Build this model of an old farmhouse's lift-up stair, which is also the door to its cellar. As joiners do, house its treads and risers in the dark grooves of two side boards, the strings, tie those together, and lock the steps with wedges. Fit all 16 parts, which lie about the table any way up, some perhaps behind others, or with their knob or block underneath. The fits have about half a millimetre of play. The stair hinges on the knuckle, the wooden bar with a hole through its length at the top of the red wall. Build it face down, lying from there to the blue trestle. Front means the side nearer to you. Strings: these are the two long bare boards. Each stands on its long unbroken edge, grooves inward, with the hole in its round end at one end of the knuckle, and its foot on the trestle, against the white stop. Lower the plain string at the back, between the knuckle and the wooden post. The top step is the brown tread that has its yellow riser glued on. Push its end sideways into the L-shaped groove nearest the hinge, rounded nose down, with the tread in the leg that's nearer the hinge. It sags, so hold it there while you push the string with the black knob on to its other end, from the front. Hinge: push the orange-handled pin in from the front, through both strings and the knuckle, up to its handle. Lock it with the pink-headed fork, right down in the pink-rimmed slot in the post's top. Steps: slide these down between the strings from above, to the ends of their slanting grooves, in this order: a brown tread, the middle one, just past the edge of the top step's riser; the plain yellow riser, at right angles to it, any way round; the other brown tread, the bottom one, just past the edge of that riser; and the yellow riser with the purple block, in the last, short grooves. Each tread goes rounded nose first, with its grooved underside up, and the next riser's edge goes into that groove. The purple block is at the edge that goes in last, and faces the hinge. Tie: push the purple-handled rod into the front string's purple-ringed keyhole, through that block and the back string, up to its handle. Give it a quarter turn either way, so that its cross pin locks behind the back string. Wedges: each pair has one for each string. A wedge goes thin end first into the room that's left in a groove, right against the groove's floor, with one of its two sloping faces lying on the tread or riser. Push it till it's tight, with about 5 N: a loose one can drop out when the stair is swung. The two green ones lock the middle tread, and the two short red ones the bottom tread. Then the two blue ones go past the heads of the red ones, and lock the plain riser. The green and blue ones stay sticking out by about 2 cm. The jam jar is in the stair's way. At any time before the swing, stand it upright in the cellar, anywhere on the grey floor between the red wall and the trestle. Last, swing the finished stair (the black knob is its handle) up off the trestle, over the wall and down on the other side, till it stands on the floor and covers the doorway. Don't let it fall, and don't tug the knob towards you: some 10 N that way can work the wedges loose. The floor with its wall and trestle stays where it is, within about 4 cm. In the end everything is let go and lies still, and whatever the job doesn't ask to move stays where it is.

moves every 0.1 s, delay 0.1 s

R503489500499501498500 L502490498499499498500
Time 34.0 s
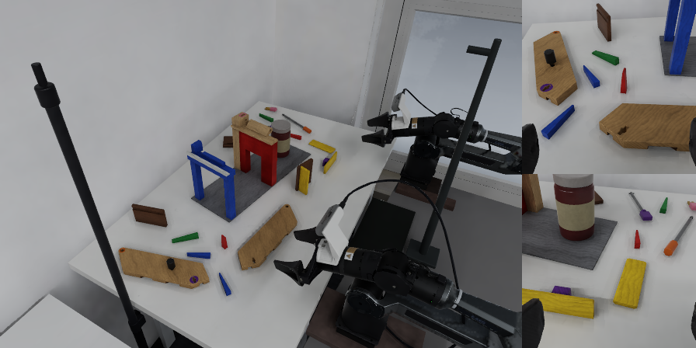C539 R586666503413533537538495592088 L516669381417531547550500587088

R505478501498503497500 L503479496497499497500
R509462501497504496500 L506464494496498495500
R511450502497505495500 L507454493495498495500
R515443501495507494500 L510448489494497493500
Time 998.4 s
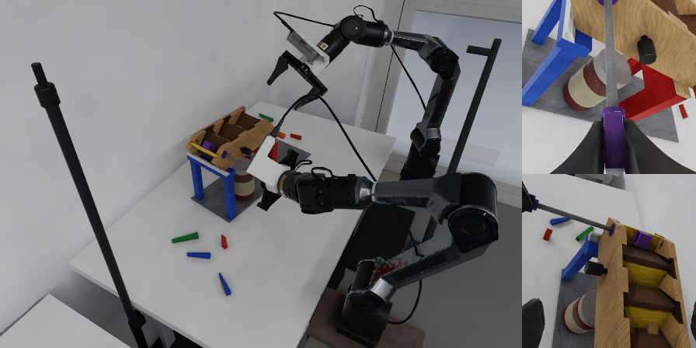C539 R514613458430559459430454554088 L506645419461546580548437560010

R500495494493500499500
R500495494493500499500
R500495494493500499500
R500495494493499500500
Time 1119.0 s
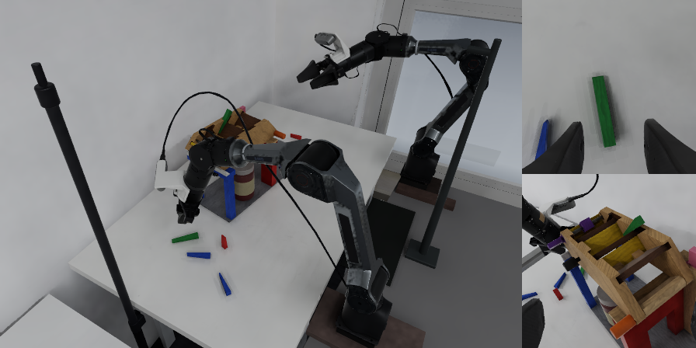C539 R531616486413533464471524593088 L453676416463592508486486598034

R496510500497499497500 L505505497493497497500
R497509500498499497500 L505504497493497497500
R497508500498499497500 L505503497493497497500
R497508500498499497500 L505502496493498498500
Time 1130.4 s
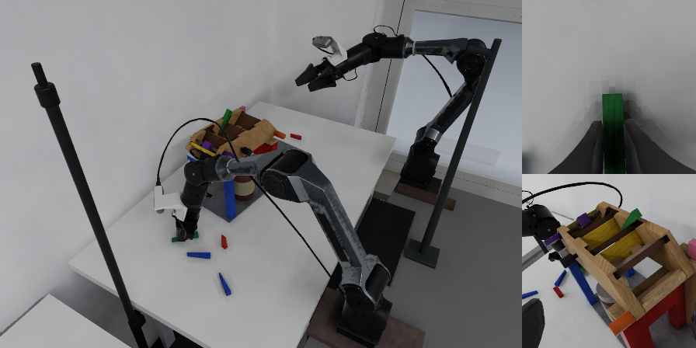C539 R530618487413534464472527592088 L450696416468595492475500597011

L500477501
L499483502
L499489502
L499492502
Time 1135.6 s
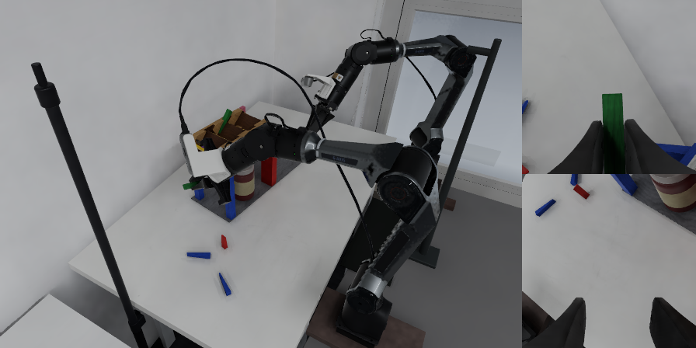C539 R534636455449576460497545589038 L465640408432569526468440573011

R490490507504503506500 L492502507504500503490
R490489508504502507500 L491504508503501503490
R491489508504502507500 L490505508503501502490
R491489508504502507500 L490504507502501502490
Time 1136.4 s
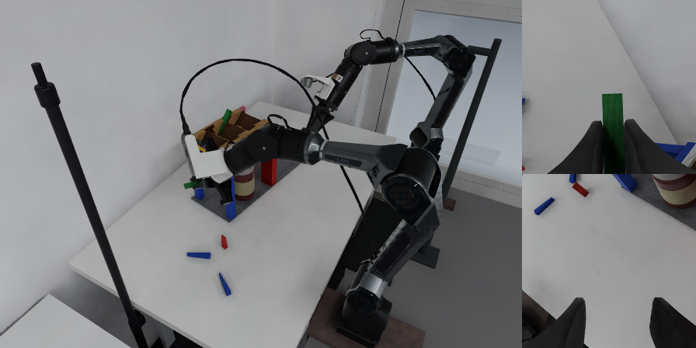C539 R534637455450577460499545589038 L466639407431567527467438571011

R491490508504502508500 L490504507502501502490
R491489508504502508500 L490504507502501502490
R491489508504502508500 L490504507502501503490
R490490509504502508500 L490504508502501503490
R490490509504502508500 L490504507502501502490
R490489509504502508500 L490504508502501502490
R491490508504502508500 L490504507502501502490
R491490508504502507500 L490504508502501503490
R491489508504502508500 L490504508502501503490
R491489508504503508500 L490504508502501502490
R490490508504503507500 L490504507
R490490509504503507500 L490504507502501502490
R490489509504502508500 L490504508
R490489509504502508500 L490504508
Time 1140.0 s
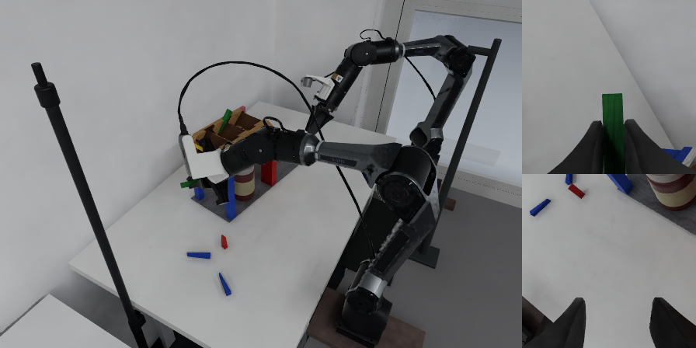C539 R533637456449577462499544590038 L464640409430566528469437571011

R494491505502501506500
R495491504502501505500
R495491504502501505500
R495492504502501505500
R495491505502501505500
R495491505502501505500
R495492505502501505500
R495492504502501505500
R496492504502501505500
R496491504502501505500
R495492504502501505500
R496492504502501505500
R496492505502501505500
R496492505502501504500
R496492505502501504500
R496492504502501505500
R496492504502501504500
R496492504502501504500
R496492504502501504500
R496492504502501504500
R496492504502501504500
R496493504502501504500
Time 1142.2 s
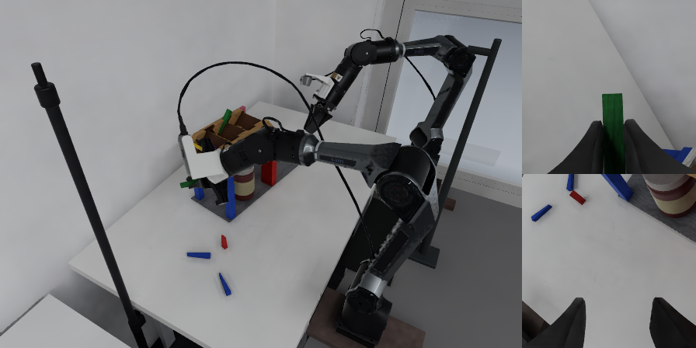C539 R532636456447576462498543590038 L463640409430566528469436571011

R496493504502501504500
R496493505502501504500
R496493505502501504500
R496493504502501504500
R497493504502501504500
R497493504502501504500
R496493505502501504500
R496493504502501504500
R496493504502501504500
R496493504502501504500
R496493504502501504500
R496493505502501504500
R497493504501501504500
R497494503501501503500
R498495502
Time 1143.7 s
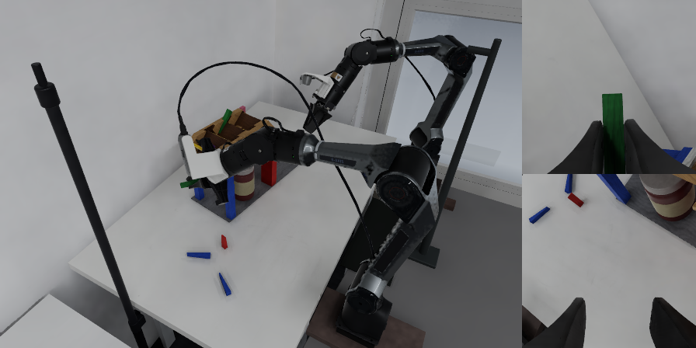C539 R532636456446576463498542591038 L463640409430566528469436571011

R499495501
R499495501
R498495502
R497495494501504501500 L510490495506498503490
R496496487502508499500 L519479490512496506490
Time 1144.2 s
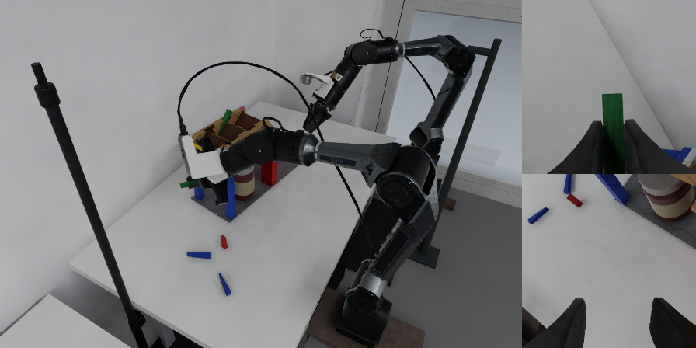C539 R532636456446576464498542591038 L463640409430565529469436571011

R496496487502508499500 L520479490513496506490
R492501487503509499500 L523488497516496500490
R488505485503509499500 L525500503517496494490
R484511487503507500500 L526513511518495487490
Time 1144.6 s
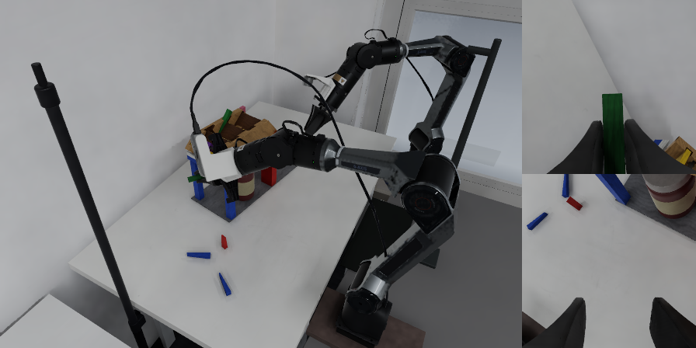C539 R531635451446578469506540591038 L469634407426558534470426560011

R482515492502505501500 L525519515518495484490
R483514496502502502500 L525525521516496481490
R484511499502501503500 L526528522515497479490
R489506501502501503500 L527529523513498477490
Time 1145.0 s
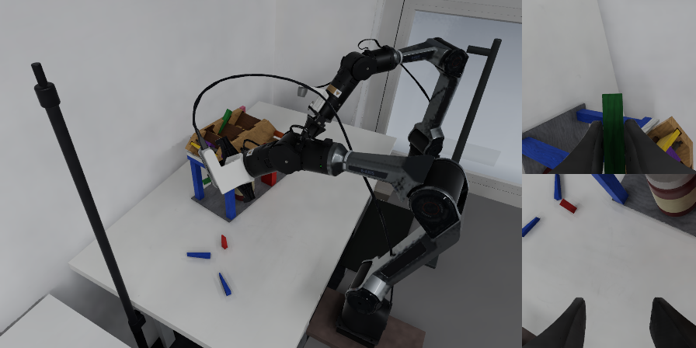C539 R527640447446580473512539591038 L476637412432561541455421543011

R493502502502500503500 L528531524512498475490
R496500502502500503500 L529533525511498474490
R497500503502500503500 L531534525510498473490
R497500503502500502500 L533532525510498473490
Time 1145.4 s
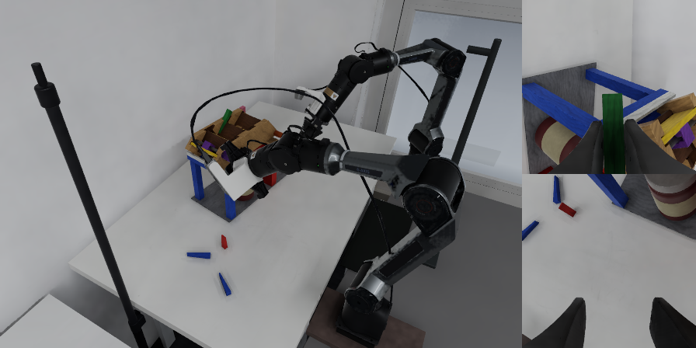C539 R526641447445579473512539591038 L483642419445568549438428531011

R497500503 L535531525509498472490
R497500503 L537530525509498471490
R497499503502500502500 L539529525508497471490
R497499503502500502500 L540526524508497470490
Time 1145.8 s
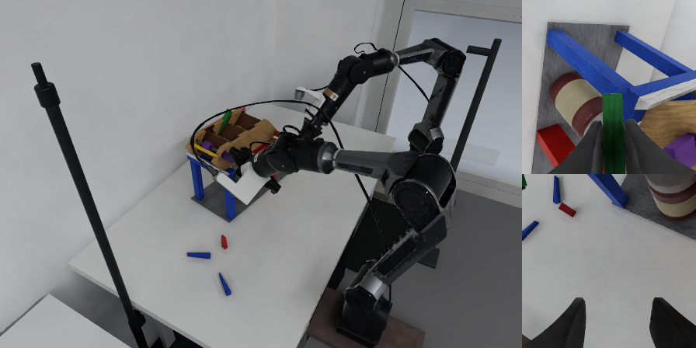C539 R526641447445579473512539591038 L491648428462573556420443520011

R497499503502500502500 L542525524508498469490
R497499503502500502500 L544523523507498469490
R497499503502500502500 L546521524507498468490
R498499503 L548518523506498468490
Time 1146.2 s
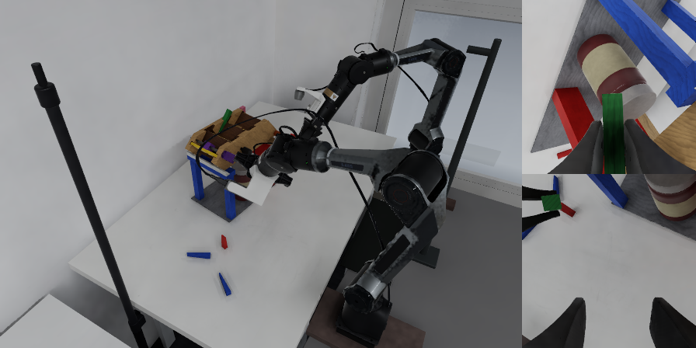C539 R526642447445579473512539591038 L498651434476575562409460514011

R498499502 L547516521506499469490
L540514515504500474490
L537512512503500476490
L536510511502500477490
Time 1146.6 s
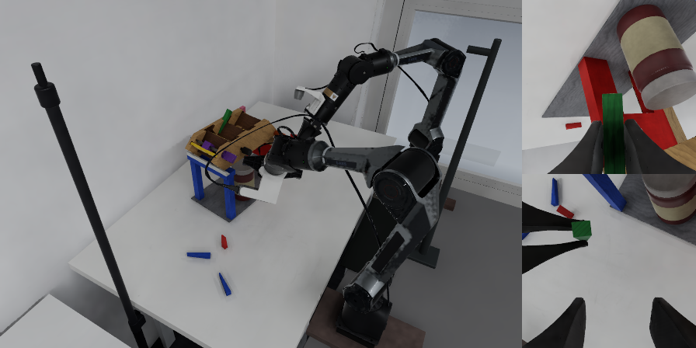C539 R525641447445579474511538592038 L506653440490574567402480508011

L536510510502501478490
L535509509502501479490
L530508505501502482490
L529507504500502483490
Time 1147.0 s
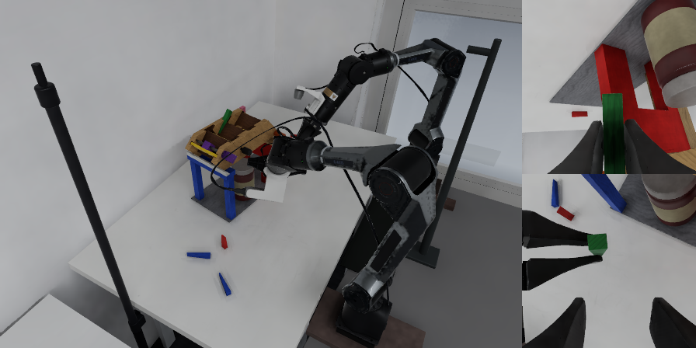C539 R525641447444579474511538592038 L509654443497573569401490506011

L529507504500502483490
L531506505501502482490
L531506506501502482490
L532505506501502482490
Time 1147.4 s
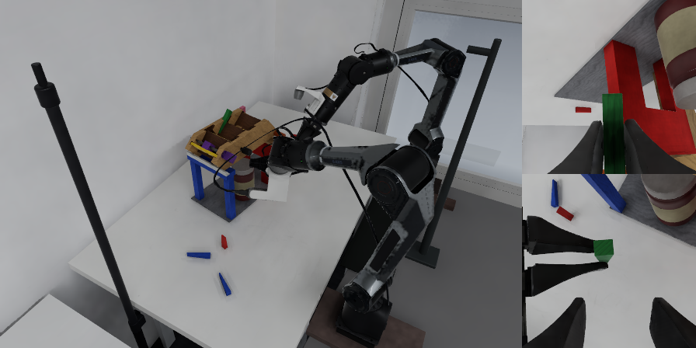C539 R525641447444579474511538592038 L511654444500572570400495505011

L529506504500503483490
L527506502500503485490
L525505501500503486490
L524504500500503487490
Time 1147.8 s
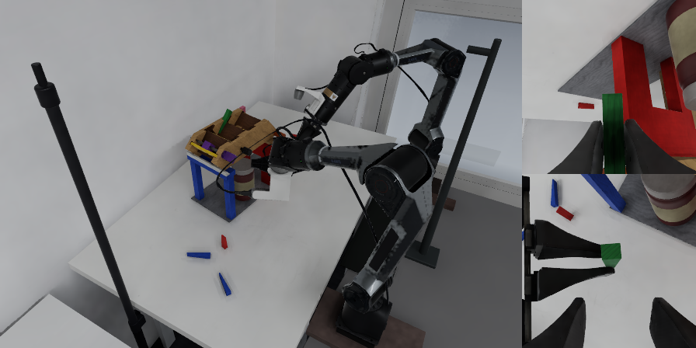C539 R525641447444579474511538592038 L512655445502571570400498504011

L524504500500503488490
L524505500500503488490
L524505500499503488490
L524505499499504488490
L524504500500504487490
L524504499500504488490
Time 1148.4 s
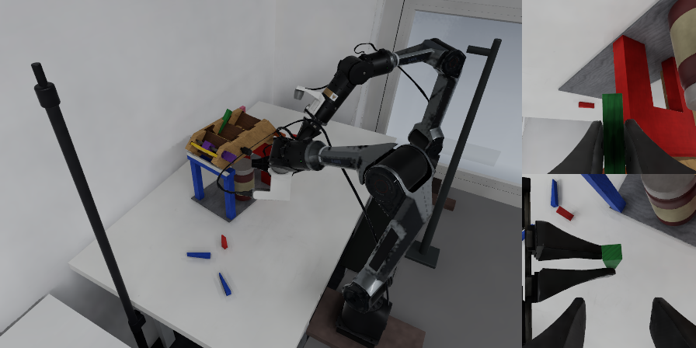C539 R525641447444579474511538592038 L513655446502571570400500504011

L523504500500504488490
L522504499499503489490
L522504499499503489490
L522504499500503489490
L523504500500504488490
L523504499500504488490
L523504499500504488490
L522504499500503489490
L522504499499503489490
L522504499499503489490
L523504499499504488490
L523504499500504488490
L523504500500504489490
L522504500500504489490
L522504500500503489490
L523504499500504489490
L523504499500504488490
L523504499500504488490
L522504499499503488490
L522504499499503489490
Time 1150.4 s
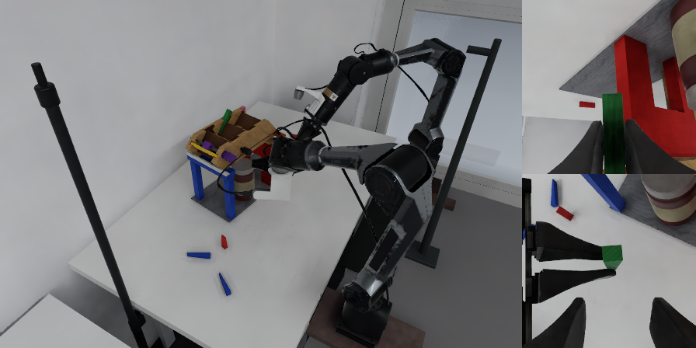C539 R525641447444579474511538592038 L513655446502571570400500504011

L522504499500503489490
L522504499500503489490
L523504499499504489490
L523504499499504488490
L523504499500504488490
L522504500500503489490
L522504500500503489490
L522504500500503489490
L523504499500504489490
L523504499499504489490
L500500500500500500490
hold
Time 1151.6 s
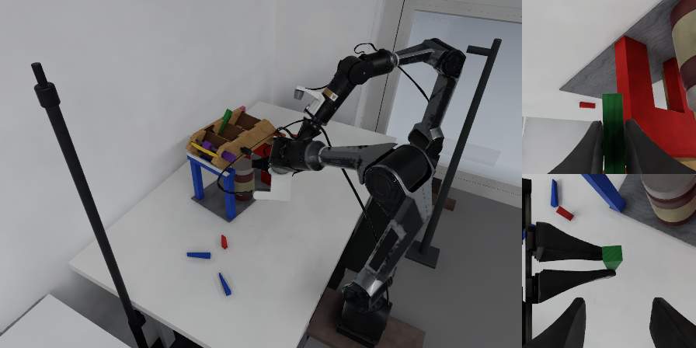C539 R525641447444579474511538592038 L512655445502572570400499504011

L503500500
L510500501501502495490
L513500501501502493490
L514500501501502493490
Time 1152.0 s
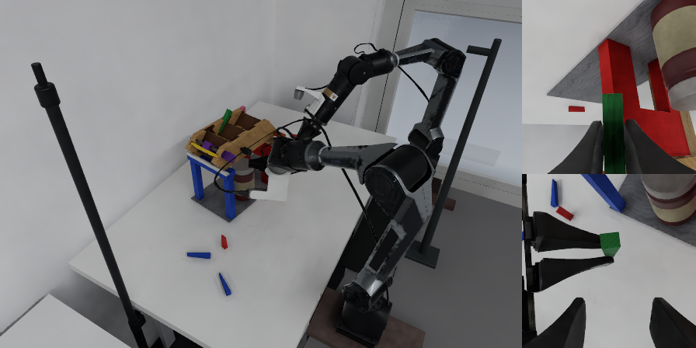C539 R525641447444579474511538592038 L510655445497572570400494502011

L514500501500502492490
L514500501500502492490
L515500501501502492490
L515501501501502492490
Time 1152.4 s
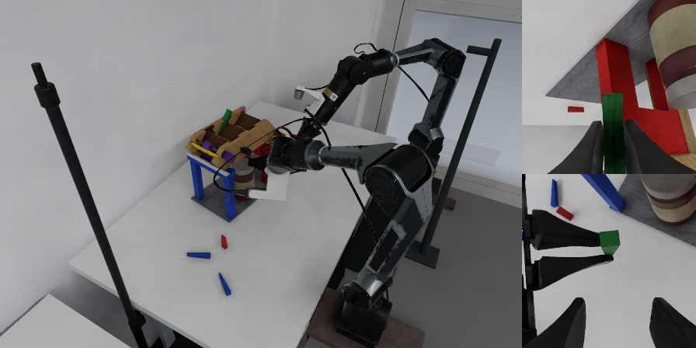C539 R525641447444579474511538592038 L509655445496572570400492502011

L516501501501502491490
L516501501501502491490
L516501501501502491490
L516501501501502491490
L516501501501502491490
L515502500500502492490
L511502499499502495490
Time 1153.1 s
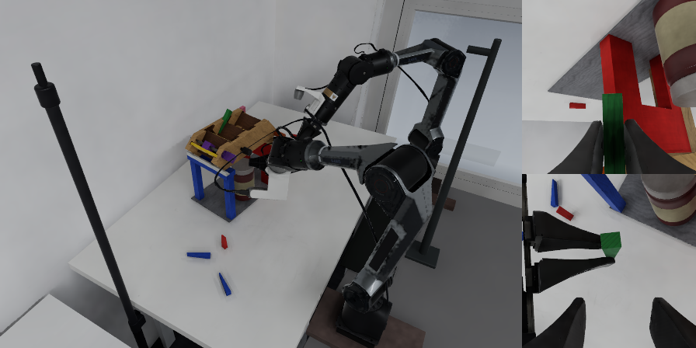C539 R525641447444579474511538592038 L511654446499571571400496503011

L507503499499501497490
L505502499
L505502499
L505502499
L505502499
L505502499
L505502499
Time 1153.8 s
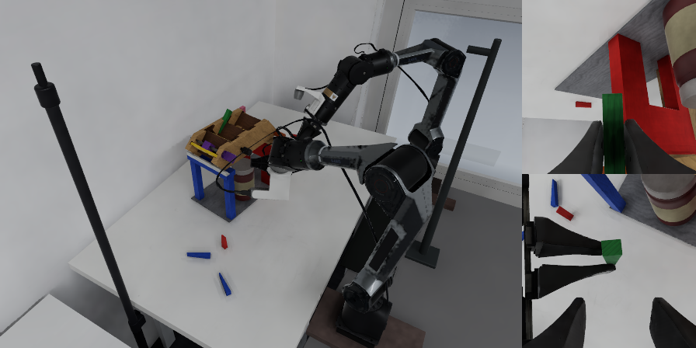C539 R525641447444579474511538592038 L512654446501571570400498503011

L504502499
L503502499
L503501500
L502501500
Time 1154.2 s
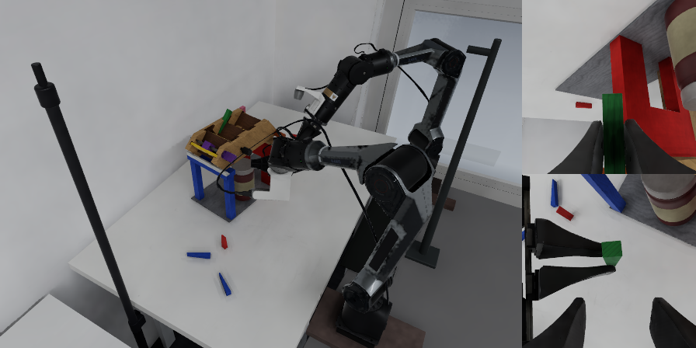C539 R525641447444579474511538592038 L512655446501571570400499503011

hold
hold
hold
hold
L500500500
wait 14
R505493502 L505501500500501497490
R510486504 L511502500500502494490
R511485505 L517502499500502492490
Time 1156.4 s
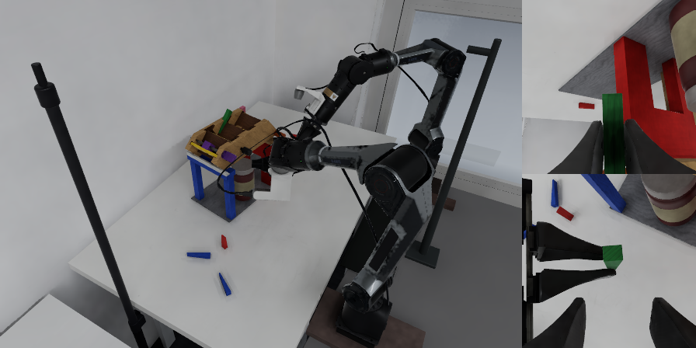C539 R525641448444579474511538592038 L513655445503571570400500504011

R510487504 L519503499500503490490
R506491502 L515503499500502492490
R501498501 L510503499500501494490
R497502499 L506504499500500496490
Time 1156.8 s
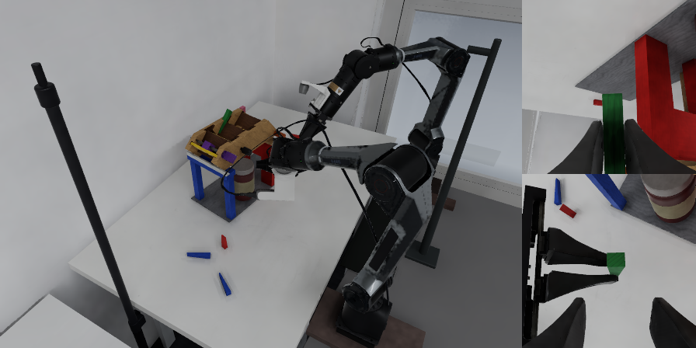C539 R528638448444579474511538592038 L517655446510571570400507507011

R495504499 L504504499
R494506498 L504504499
R494506498 L504504499
R494508498 L504504499
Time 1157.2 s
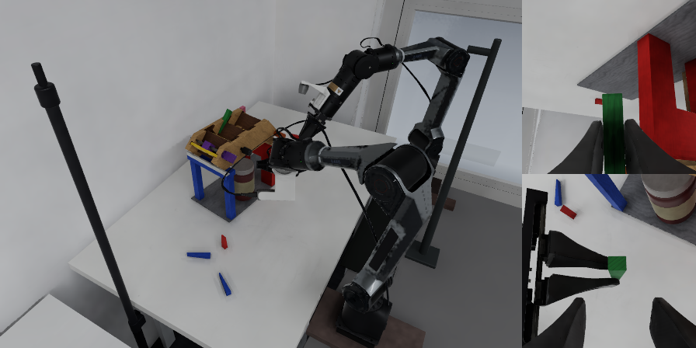C539 R527638448444578474511538592038 L517655446510570570401507507011

R493509498 L504504498
R493510497 L504504498
R495509498 L504504499
R496507499 L503503499
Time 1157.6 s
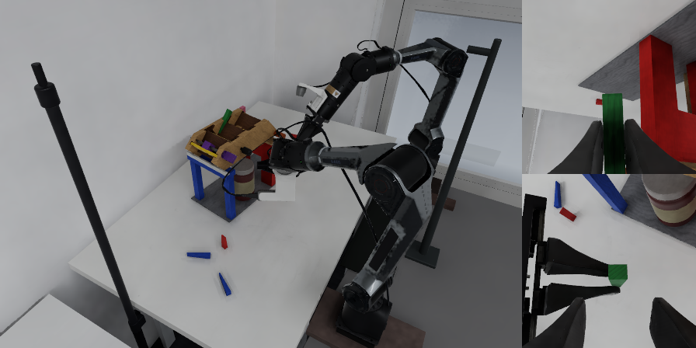C539 R526640448443578474511538592038 L517655446511570570401508507011

R498505499 L503502499
R498505499 L502502499
R498505499 L503503499
R498505500 L503503499
R498504500 L503502499
R498504500 L502502499
R499505499 L502502499
R499505499 L502502499
R499504499 L503502499
R498504500 L503502500
R498504500 L502502500
R498504499 L502502499
R498504499 L502502499
R498504499 L502501499
R498504500 L502501499
R498504500 L502501500
R498504500 L502501500
R499504499 L502501500
R499504499 L501501499
R499503499 L501501499
R499503500 L501501499
R494508498 L502501500
R490514496500500501500 L502501500
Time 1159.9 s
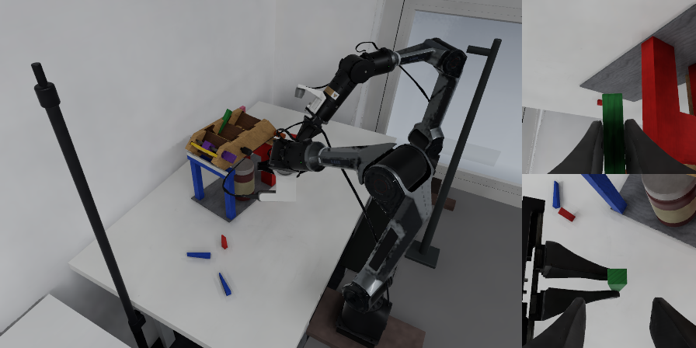C539 R525641448444578474511538592038 L518655445511570570401509507011

R487517495
R488516495
R490513496
R493508497
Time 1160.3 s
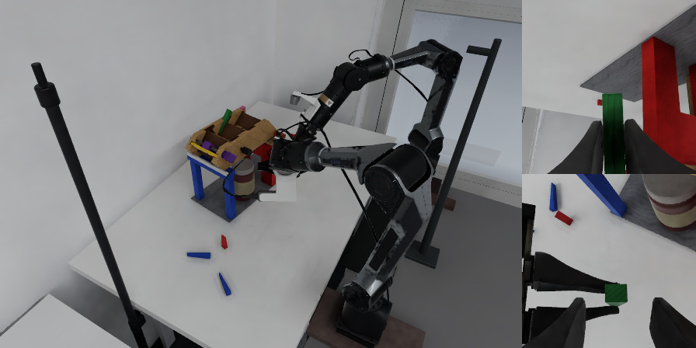C539 R522645446443578474511538592038 L518656445511570570401509507011

R495506497
R495506497
R495505497
R495506497
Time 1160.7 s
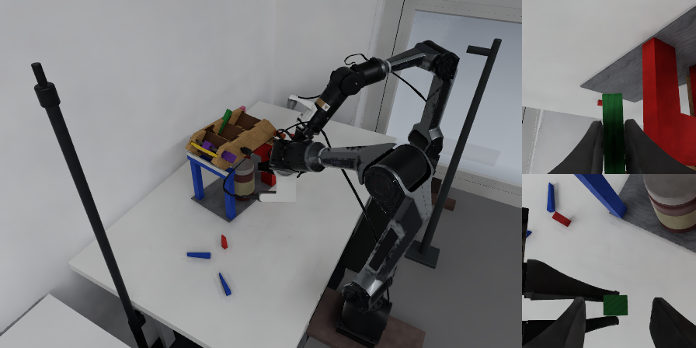C539 R520648446443578475511538592038 L518656445512570570401509507011

R495506497
R495505497
R497503497
R498501498
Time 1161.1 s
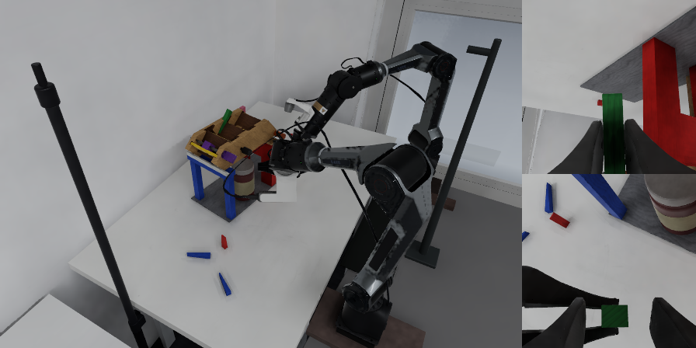C539 R519650445443578475511538592038 L518656445512570570401509507011

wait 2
R499498499
R500498499
hold
R499498499
hold
R499498499
R500498499
R500499499
R499499499
R500498498499499501500
R500497497
R500498497499498501463
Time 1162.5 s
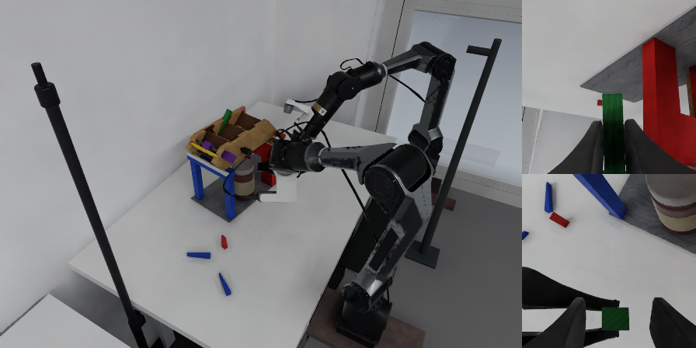C539 R518650445443578475510538592038 L518656445512570570401510507011

R500498498499499501463
R500498498499499501478
R501499499499500500488
R501498499499500500488
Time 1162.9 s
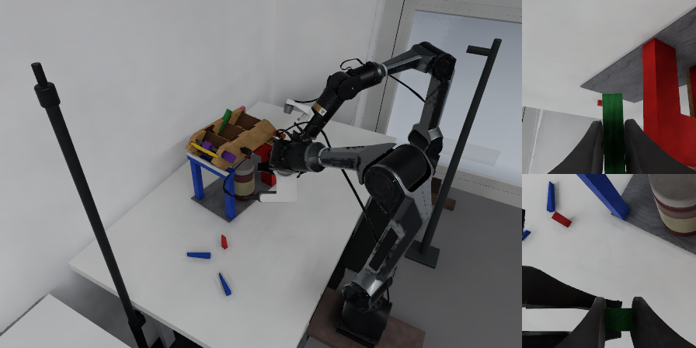C539 R518650445443578474510538592014 L518656445512571570401510507011

R501498499499500501488
R501499499
R500499499
hold
R500498499
R500498499
R500498499
R501498499
R501498499
R500498499
R501498499
R501498500
R500498499
R501498499
R501498499 L500500500500500501514
R501498499 L500500500500500500513
R501498499 L500500500500500500510
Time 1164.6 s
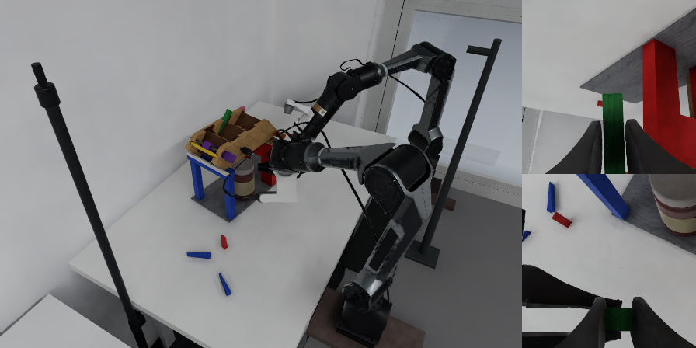C539 R518650445443578474509538592014 L518656445512571570401510507018

R501498500
R501497500
R501497500
R500497500 L499496496
R500497500 L499493493
R500497500 L498490490
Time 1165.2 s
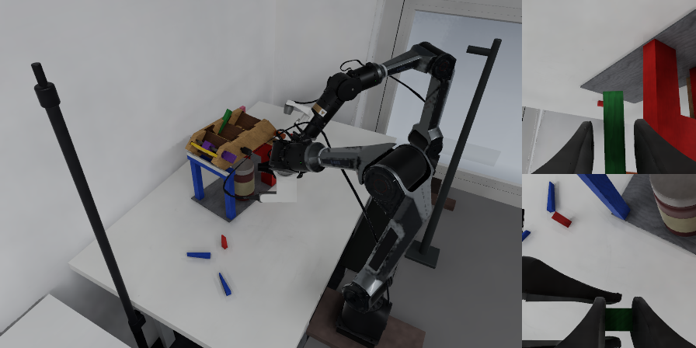C539 R518650445443578474509538592014 L518655445512570570401511507023

R501497500 L498488488
R501497500 L497486486
R500497500 L496483485
R500497500 L495482484
